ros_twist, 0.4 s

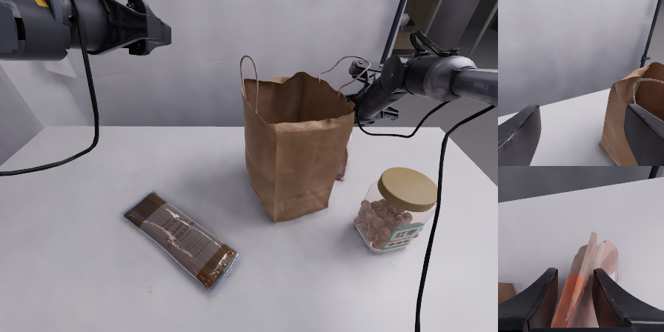R 562 -234 143, 63 8 -77, -10 -98 -17, 27. L 373 157 394, 87 -34 -35, -36 -93 1, 61. Camera 10 0 479, 74 3 -67, 3 -100 -2

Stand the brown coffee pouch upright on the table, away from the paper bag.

right_twist: {linear: {x: -0.006, y: -0.007, z: 0.016}, angular: {x: -0.01, y: 0.00, z: 0.01}}
right_gripper: {position: 0.000}
left_twist: {linear: {x: 0.000, y: 0.000, z: 0.000}, angular: {x: 0.00, y: 0.00, z: 0.00}}
left_gripper: {position: 0.062}
